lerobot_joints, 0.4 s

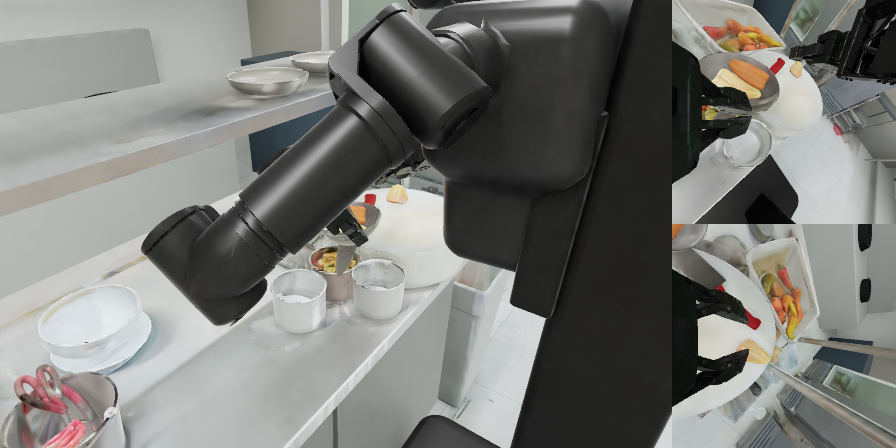R joints 20 -32 6 -143 -74 37 -86, 349 -306 196, 58 -42 -70, -50 -86 9, 51. L joints -38 48 -73 -132 -7 29 -45, 266 -58 169, -1 -67 -74, -82 43 -38, 8. Camera -227 663 685, 54 -69 -48, -79 -61 -1
{"right_j1.pos": 20.2, "right_j2.pos": -31.7, "right_j3.pos": 5.8, "right_j4.pos": -142.6, "right_j5.pos": -74.1, "right_j6.pos": 37.2, "right_j7.pos": -85.7, "right_grip.pos": 54, "left_j1.pos": -38.0, "left_j2.pos": 48.4, "left_j3.pos": -73.5, "left_j4.pos": -132.1, "left_j5.pos": -7.5, "left_j6.pos": 29.3, "left_j7.pos": -44.6, "left_grip.pos": 9}

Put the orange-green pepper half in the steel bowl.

{"right_j1.pos": 20.5, "right_j2.pos": -22.9, "right_j3.pos": -0.6, "right_j4.pos": -138.7, "right_j5.pos": -72.4, "right_j6.pos": 35.6, "right_j7.pos": -85.2, "right_grip.pos": 55, "left_j1.pos": -38.0, "left_j2.pos": 48.4, "left_j3.pos": -73.5, "left_j4.pos": -132.1, "left_j5.pos": -7.5, "left_j6.pos": 29.3, "left_j7.pos": -44.6, "left_grip.pos": 0}
